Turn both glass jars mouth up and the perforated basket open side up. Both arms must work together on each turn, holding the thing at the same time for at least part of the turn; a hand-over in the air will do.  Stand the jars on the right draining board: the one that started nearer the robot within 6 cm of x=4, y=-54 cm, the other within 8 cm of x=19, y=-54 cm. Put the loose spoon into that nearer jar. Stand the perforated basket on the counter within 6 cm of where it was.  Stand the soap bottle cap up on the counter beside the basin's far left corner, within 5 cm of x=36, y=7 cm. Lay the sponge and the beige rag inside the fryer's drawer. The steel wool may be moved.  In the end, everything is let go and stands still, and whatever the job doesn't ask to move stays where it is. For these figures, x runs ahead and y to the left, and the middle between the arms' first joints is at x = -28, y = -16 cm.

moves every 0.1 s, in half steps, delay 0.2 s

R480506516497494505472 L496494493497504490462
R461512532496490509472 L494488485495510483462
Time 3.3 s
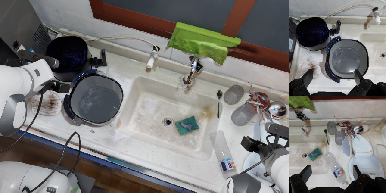C568 R597697291517587546594500466088e532657154 L423706347513590542595500469088e394655201

R439516548494484516474 L488478472491516467464
R426518562493480521485 L489468460490522457474
R422516570492480523500 L489458453488528449484
R423512574492480523500 L492454450489530447494
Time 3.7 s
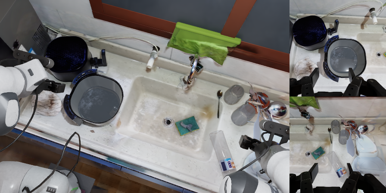C568 R592699294512588545595503470062e535655154 L421706346522590539594492467062e392656201

R426510577492480523500 L492452450489530447500
R427510579494478522500 L493450452489530447500
R429510580494478522500 L491450453489530447500
R429510580494478522500 L491450453489530447500
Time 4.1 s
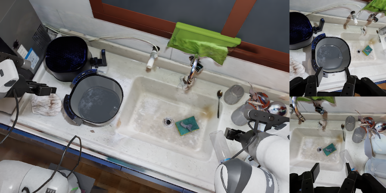C568 R580703302498591542597512479060e544648159 L418702340547583530584467457051e384661201

R431510580494478522500 L489450453487530447500
R431510580494478522500 L487448454487530447500
R431510582496478522500 L485448454490532449500
R430510582496478522500 L481448455490530449500
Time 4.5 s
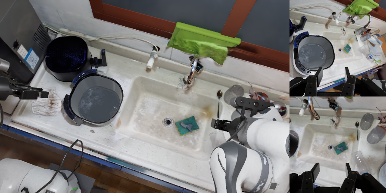C568 R568706311485591538597521488060e552641168 L416697333570569518567445451051e376664202

R430510584496478522500 L479448456490530449500
R430510584494478522500 L479450456489530447500
R430510584496478522500 L477450456489530447500
R430512584496478522500 L475450457489530447500
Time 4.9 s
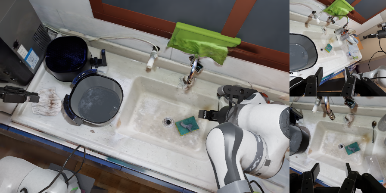C568 R557708319472590532595530497060e558635179 L414691327587549504544427447051e367666206

R430512584496478522500 L475450457490530449500
R430512584494478522500 L474450458490530449500
R430512584493478521500 L475454463491526455500
R429512580493478521500 L476458467494522462500
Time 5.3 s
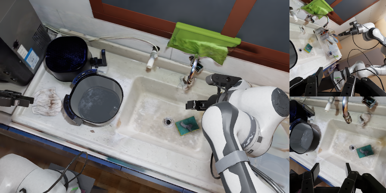C568 R547711328460588527591540506060e561630193 L411686320596526490517416448051e360670210

R427512581493478521500 L483468478497516474500
R427512579495478520500 L487476485500510484500
R427514579495480518500 L489480491502506491500
R427514579495480518500 L492482492500506494500
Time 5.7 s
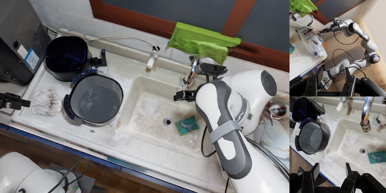C568 R536714338450584520586549513060e561628208 L409682317598509481498413451051e354673213

R427514581497480518500 L492484492501506496500
R427514581497482518500 L492486492501506496500
R430516582498484515500 L493488496
R430516582498484515500 L493492498
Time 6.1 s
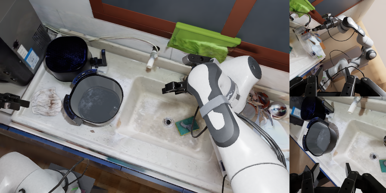C568 R525718346442580513581555519060e558628222 L409681316598507480496413451051e354673214

R428516583499484513500 L496496499
R425516581499486513500
R423516582501488510500
R423518582503488510500
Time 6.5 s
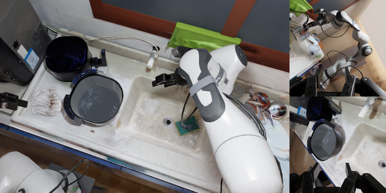C568 R515721356437577508576560523060e554631236 L408680316597506478494413450051e353674215

R423518582503490510500
R425518581505490509500
R425520581504492507500
R426520583505494505500
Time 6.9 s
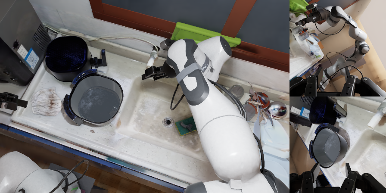C568 R505725365434575506574562526060e550636247 L407680316597506478494413450051e352674215

R426520585507496502500
R427522587509500502500
R428524591510504499500
R426526591512508497500
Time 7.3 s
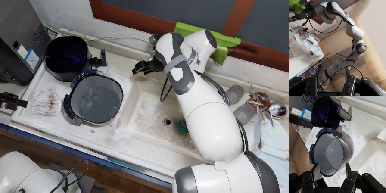C568 R495729373433574505572563530060e546641256 L407680316597506478494413450051e352674215

R426528593512510492500
R426528591512514492500
R428528593515516487500
R432530592517518485500
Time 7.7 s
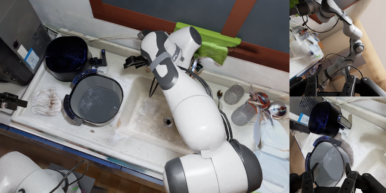C568 R485734383436576510574559532060e541647263 L407680316597506478494413451051e352674215

R436532591517522481500
R440534590518524476500
R442536589520526474500
R444536590522526473500
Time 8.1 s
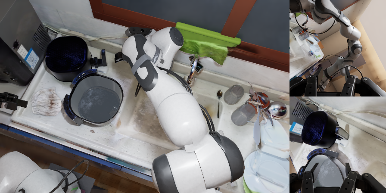C568 R475739393442579521581551530060e534653267 L407680316597506478494413451051e352674215

R445538592523528473500
R445538594525528472500
R443538595525528472500
R445534592525526472500
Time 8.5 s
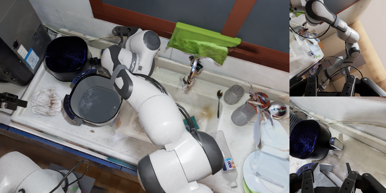C568 R467745403456583535590538523060e524660269 L407680316597506478494413451051e352674215

R457524576519520480500
R462518573520518482500
R469514569518516484500
R473510566518516484500
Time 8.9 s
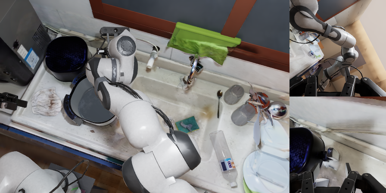C568 R459751411471584546596525516060e514671272 L407680316597506478494413451051e353674215

R473508558517512487500
R477504544512508490500
R480504539510508491500
R485500535510508493500
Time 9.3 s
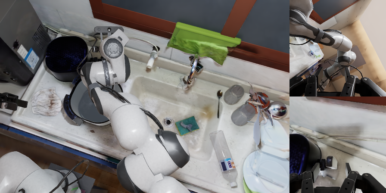C568 R455753417479582553598518511060e509681273 L408680316597506478494413451051e353674215

R486500533508508492500
R485502529506506492500
R485504527506506492500
R484504525506506492500
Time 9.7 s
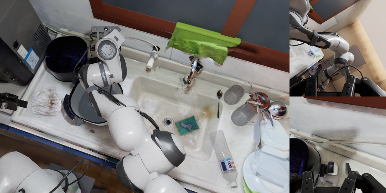C568 R453754421483581557599515508060e508687275 L407680316597506478494413451051e353674215

R488504522506506492500
R490502517504504493500
R493498512503504495500
R496496509
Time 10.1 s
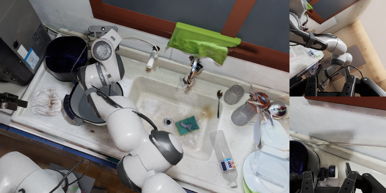C568 R452756423486580559599512507060e507692276 L408680316597506478494413451051e353674215

R500494508
R502494508
R502496506
R501498504
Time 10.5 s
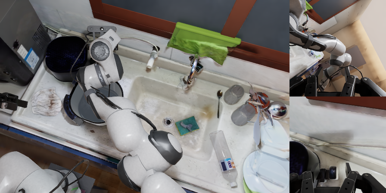C568 R451756424487580559599511506060e507694277 L408680316597506478494413451051e353674215

hold
hold
hold
hold
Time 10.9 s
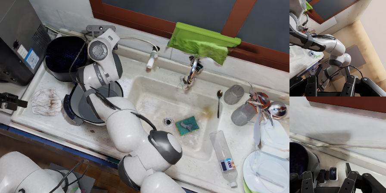C568 R451755424489579560599510505060e507695277 L408680316597506478494413451051e353674215

hold
hold
hold
hold
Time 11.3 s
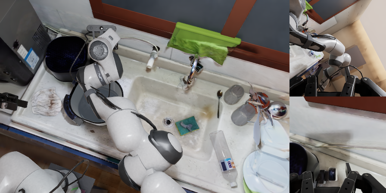C568 R451755425489579560599510505060e507696277 L408680316597506478494413451051e353674215

R493520496500502500500
R486542496500506500500
R482566495
R480582495
R481584499
R484576502
R488558510
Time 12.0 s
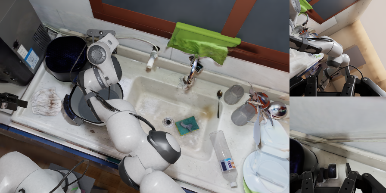C568 R450764423491581559599510502060e507701278 L408680316597506478494413451051e353674215

R491544513
R494524514505500503500
R493508512505500503500
R494498510
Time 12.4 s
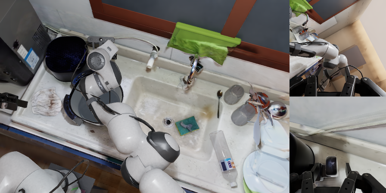C568 R449775422492581558600509502060e508708279 L408680316597506478494413451051e353674215

R494494508
R495496505502500501460
R497498505502500501460
R501502502502500501460
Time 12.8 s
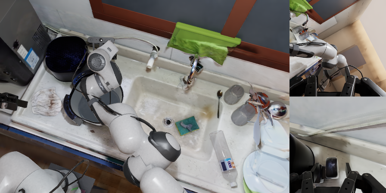C568 R448775423491580559600510502058e509711280 L408680316597506478494413451051e353674215

R501502502500500500460
R501500502502500501464
R501500502501500502475
R497472503505494509475
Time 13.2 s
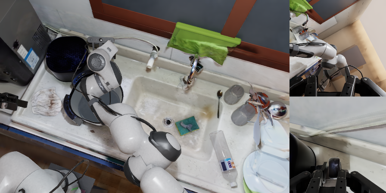C568 R448775424491580559599510502026e510712280 L408680316597506478494413451051e353674215

R493444506507488519475
R489414505509482526490
R486386502507478531490
R482368495507478533490
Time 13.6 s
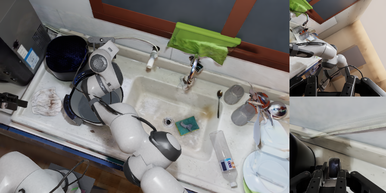C568 R448774425487578562599513505026e510710280 L408680316597506478494413451051e353674215

R476362488507476533490
R472366481507476533490
R468374476507474533490
R472408473505480526490
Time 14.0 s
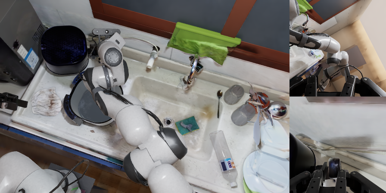C568 R448759429470571564595526516026e513700281 L408680316597506478494413451051e353674215

R471408471506480523490
R467404470509478524490
R462392469510476528490
R466410468508480521490
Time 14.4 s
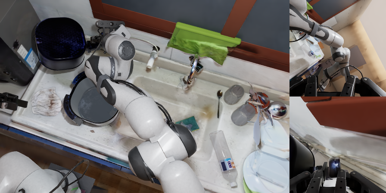C568 R447746430455564562589537525025e518692283 L408680316597506478494413451051e353674215

R475406455508476514490
R477404440511470509490
R476402428511464509490
R483396416512460505490
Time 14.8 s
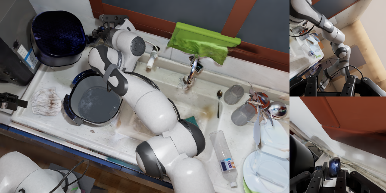C568 R448735430444556561583544535025e525686284 L408680316597506478494413451051e353674215

R485396402513456501490
R483404397510456497490
R483406388511454495490
R482408385511454495490
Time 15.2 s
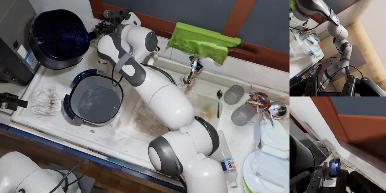C568 R451723427434550556575543550025e534677284 L408680316597506478494413451051e353674215

R481416387511456495490
R482416385511456495490
R484414384511454495490
R483418388512456497490
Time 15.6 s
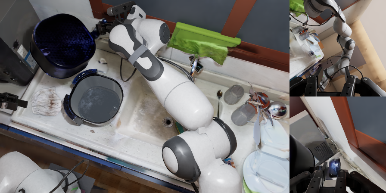C568 R455712419426549546566537566025e542667281 L408680316597506478494413451051e353674215

R483414386514456498490 L498494501498502494500
R483412386516456500490 L496488501497504490500
R479416388516458500490 L492484502498504486500
R478414384517460501490 L488476503495508476500
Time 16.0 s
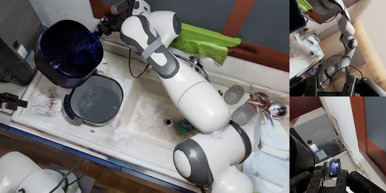C568 R459702411420548535553530579025e549660277 L408680316597506478494413451051e352674215

R475412382519460503490 L484466502493512469500
R473416383520462505490 L482462503495514466500
R472416379523462508490 L477458500494518464500
R472416377526464511490 L472454497494518462500
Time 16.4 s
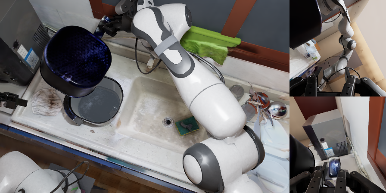C568 R462690402415546526539521590025e554655273 L407679316597499477488413452051e351675216

R471424381526468511490 L468454498494518464500
R468426378527470515490 L466454497494518462500
R465428375530472519490 L464454498492520463500
R463440384528476517490 L466458497493518467500
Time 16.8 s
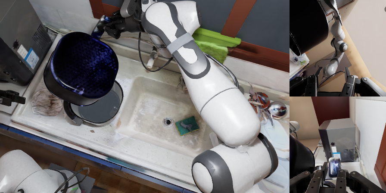C568 R463679393410538519525510596025e558649267 L406674317595483472472415455051e346679220

R460444380531480520490 L468462498494516471500
R457444377532482524490 L468464498493516475500
R460458393524486520490 L470470496495514481500
R459462391527488522490 L472478495496510485500
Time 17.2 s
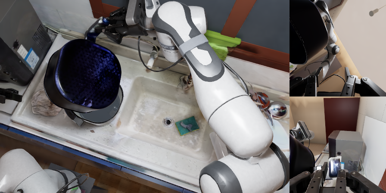C568 R463669383405526515515497599025e560644260 L404670318590470468458419459051e343683223

R457460390530490527490 L474482497495508491500
R453456382536490533490 L476484496496508493500
R455458384534492534490 L478486496496508493500
R460474401527496523490 L478486496496508493500
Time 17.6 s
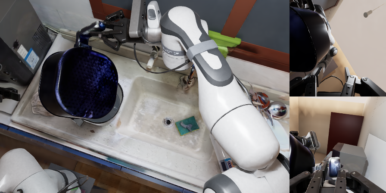C568 R461661373401510513511483598025e561639253 L403669318588466466454421460051e341684225

R465480412522498521490 L481490499496506495500
R467482420519498517490 L488494501
R466482424517496518490 L494496502
R468484432517496516490
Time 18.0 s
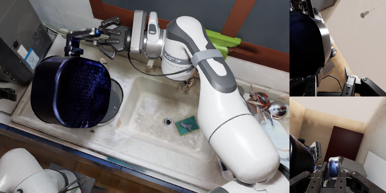C568 R459656364401494511512470595025e560636247 L401667317586463465451422462051e341685225

R471488440512498513490
R472490445510498512490
R473492447510498512490
R473492447509498510490
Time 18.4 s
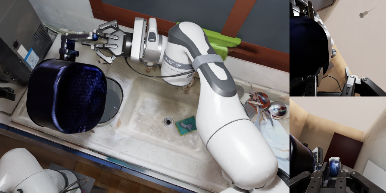C568 R458653359401486508513463592025e558634244 L400667317585462464450422463051e340685227

R471492448507498510490
R471492450507498510490
R473494456505500509490
R475498461502500506490
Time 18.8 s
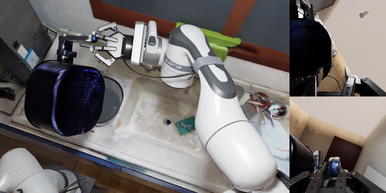C568 R457651356402481507514460591025e558634243 L400667317585462464450422463051e340685227

R476500465
R476502465
R476502465
R476502465
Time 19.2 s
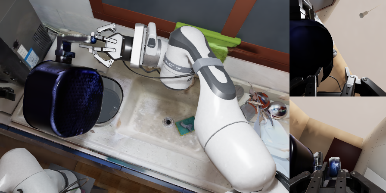C568 R457651355402480506514459590025e557633242 L400667317585462464450422463051e340685226

R479502471
R486502479
R495500489
hold
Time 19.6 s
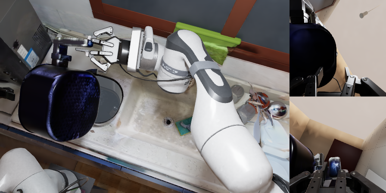C568 R454651352403478506515459590025e556633240 L400667317585462464450422463051e340685226

R505498503
R505498505
R504498505
R499498504
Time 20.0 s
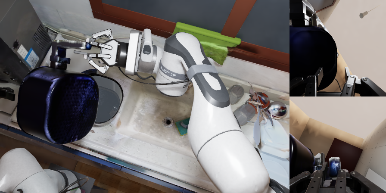C568 R454651350402479507515459590025e554632238 L400667317585462464450422463051e340685226

R499498502
R497498503
R497498503
R497498503
R497498503
R497498503
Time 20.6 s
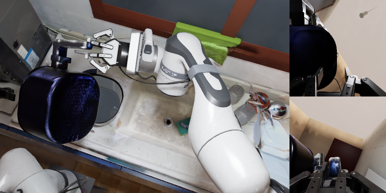C568 R454651351403479507515459590025e554632238 L401667317585462464450422463051e340685226

R497496503
R499494502
R499496502
hold
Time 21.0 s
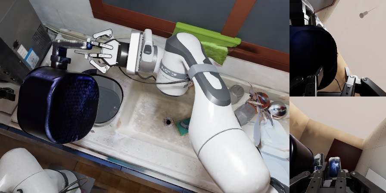C568 R454651351403478506515460590025e555632239 L400667317585462464450422463051e340685226

hold
hold
hold
hold
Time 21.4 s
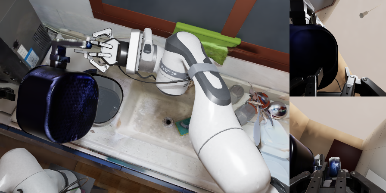C568 R454651351403478506515459590025e555632239 L401667317585462464450422463051e341685226

L515486494501498504500
L529470486500498508500
L548458478501496510500
L560454477498496509500
L568462477496496507500
L571470478495496504500
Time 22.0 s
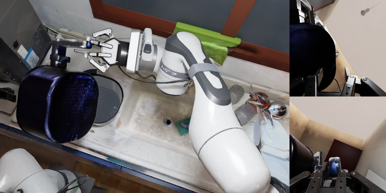C568 R454651351403478506515459590025e555632239 L404662314586466463452421461051e342683223

L568476483494496502500
L564480484494498502500
L555482489494498500500
L545484491
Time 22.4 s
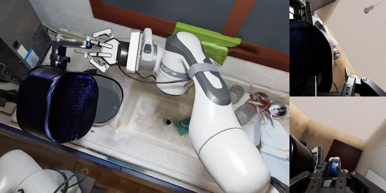C568 R454651351403478506515459590025e555632239 L414657310587468464454420461051e346681218

L529490498
L515494502
L504496507
L500496508
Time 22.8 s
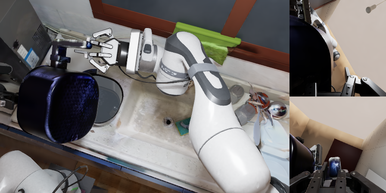C568 R454651351403478506515459590025e555632239 L421656307587468464454420462051e349680216

L500494508498498501460
L502496506498498501460
L501496504498498501460
L501498502500500500462
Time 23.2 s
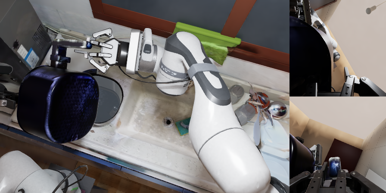C568 R454651351403478506515459590025e555632239 L421655308588467465455419462043e349680215

L500500500500500500472
L500500500500500500481
L498498499500500500491
R505502503 L496498499500500500495
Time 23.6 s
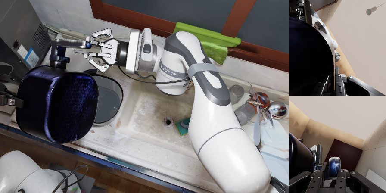C568 R454651351403478506515459590025e555632239 L422655308588467466455419462007e349680215

R505502503 L496498499500500500495
R505502503 L496498499500500500495
R505502503 L496498499
R505502503 L496498499
R505502503 L496498499
R504502501 L496498499
R504502501 L496498499
R504502501 L496498499
R505502503500500500536 L496498499
R505502503500500500536 L496498499
R504502501500500500536 L496498499
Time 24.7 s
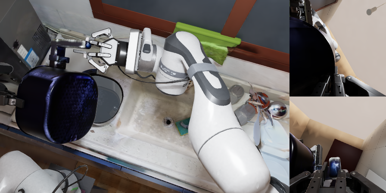C568 R454651351403478506515459590025e555632239 L422655308588467466455419462005e349679215

R499502496500500500526
R511494480500498500516 L503500495
R531486469500498500507 L505500495
R555478460 L496510507510504506495
